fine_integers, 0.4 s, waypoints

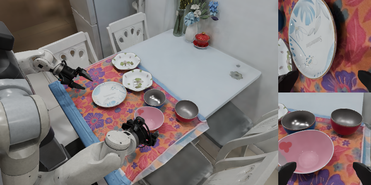R 356 -297 148, 78 24 -58, 30 -95 0, 82. L 316 180 80, 54 -46 -70, -57 42 -71, 82. Camera 66 -593 832, 43 52 -74, 77 -64 0
35593,-29750,14808,-26426,-4007,-13691,8240,31638,17996,7994,-11669,23773,-10116,8240

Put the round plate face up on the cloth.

35593,-29750,14808,-26426,-4007,-13691,8240,30144,15594,7594,-10228,24600,-10123,8240
